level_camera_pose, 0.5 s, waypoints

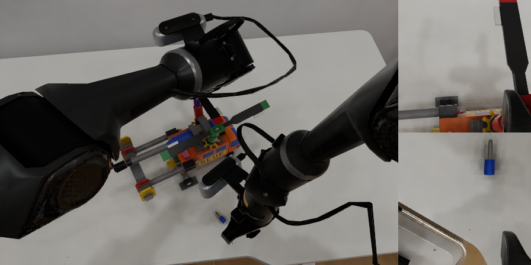R 96 660 197, -1 100 0, 76 0 65, 22. L -9 525 420, -19 86 47, 92 -2 40, 14. Camera 718, 0 86 51, 100 0 0
R524665299499600500576500565022 L498631355481586547592498540014

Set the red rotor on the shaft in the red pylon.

L498633354481586547592498540000
